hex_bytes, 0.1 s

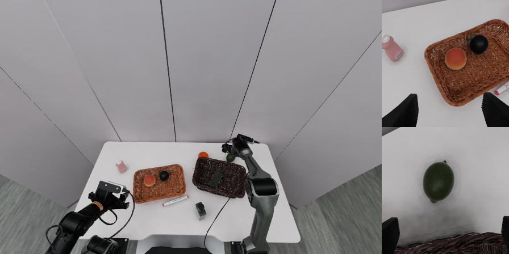R 269 847 526, 15 95 28, 90 -1 -44, 100. L -308 726 257, 16 72 68, 97 1 -24, 64. Camera 1000, 0 75 66, 100 -1 0

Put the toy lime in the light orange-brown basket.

8177E88478008008000007EF7C27D18458447D35A6
